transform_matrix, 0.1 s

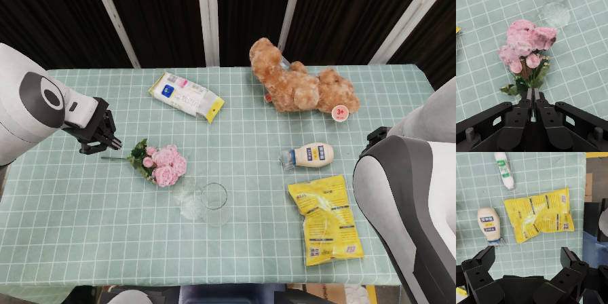R 332 -259 318, 0 0 -100, -100 2 0, 85. L 427 325 171, -6 -33 -94, -97 24 -3, 1. Camera 157 4 858, 36 3 -93, 7 -100 0
right matrix: -0.018 -1.000 -0.001 0.332 -1.000 0.018 -0.004 -0.259 0.004 0.001 -1.000 0.318; gripper: 0.085
left matrix: -0.234 -0.970 -0.057 0.427 -0.913 0.240 -0.331 0.325 0.335 -0.026 -0.942 0.171; gripper: 0.001

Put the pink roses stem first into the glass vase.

left matrix: -0.232 -0.971 -0.058 0.426 -0.914 0.238 -0.327 0.325 0.332 -0.023 -0.943 0.169; gripper: 0.041
